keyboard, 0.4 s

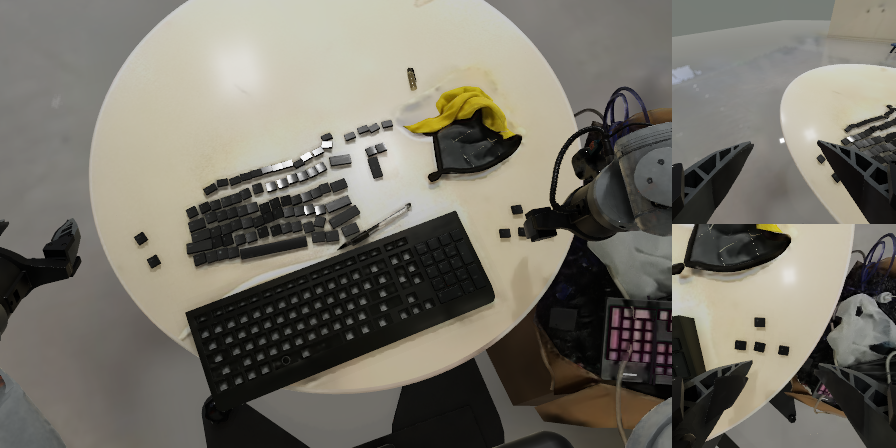R 326 747 291, -2 98 18, 99 0 14, 79. L -378 651 259, -3 57 82, 100 3 2, 79. Camera 798, 0 93 38, 100 0 0

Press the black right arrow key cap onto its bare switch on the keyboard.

R> a1 f4 w1 k1 e1 x40
